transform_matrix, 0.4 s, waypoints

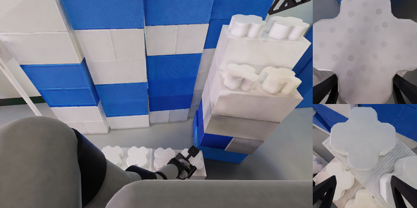R 679 -358 857, 48 33 -81, 58 -82 1, 73. L 407 -99 184, 37 -38 -85, -73 -69 -1, 67. Base. Camera 63 62 1013, 70 0 -72, 1 -100 0
right matrix: 0.658 0.579 0.481 0.679 0.477 -0.815 0.328 -0.358 0.582 0.014 -0.813 0.857; gripper: 0.073
left matrix: 0.577 -0.728 0.370 0.407 -0.618 -0.686 -0.384 -0.099 0.533 -0.007 -0.846 0.184; gripper: 0.067
base: 0.000 0.000 0.000

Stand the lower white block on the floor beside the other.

right matrix: 0.664 0.574 0.479 0.678 0.472 -0.819 0.327 -0.357 0.580 0.009 -0.815 0.856; gripper: 0.074
left matrix: 0.578 -0.732 0.361 0.402 -0.616 -0.681 -0.395 -0.120 0.535 0.006 -0.845 0.199; gripper: 0.074
base: 0.000 0.000 -0.001
